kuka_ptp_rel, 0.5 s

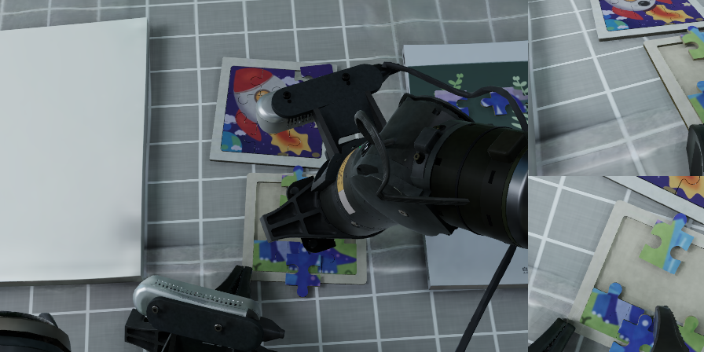R joints 50 104 -58 -10 34 35, 261 -26 52, 28 15 -95, 36 -93 -4, 34. L joints -84 116 -25 -70 -66 4, 210 50 14, 88 -23 -42, -26 -97 -1, 0. Camera -25 19 711, 43 2 -90, 1 -100 -2

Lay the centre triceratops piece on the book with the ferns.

R: PTP_REL {A1 4.78, A2 3.16, A3 -3.60, A4 -4.94, A5 4.04, A6 19.20}
R: GRIP(35.4)
